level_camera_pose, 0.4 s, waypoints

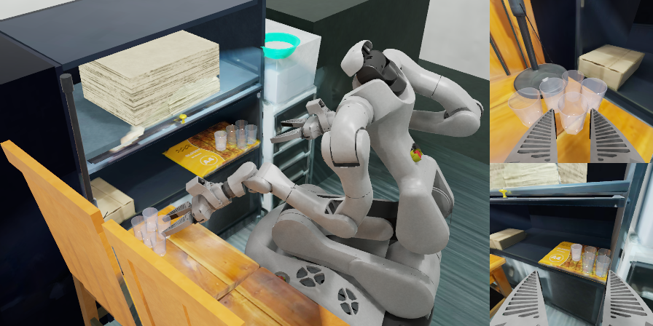R 127 1089 1799, -86 38 33, 36 1 93, 119. L -260 1211 1402, -83 55 -7, -8 0 100, 63. Camera 1256, 0 56 83, 100 0 0
R532772700414538533536501593119 L435803600417555493492500600063

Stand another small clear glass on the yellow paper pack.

L435803601417555493491500600049
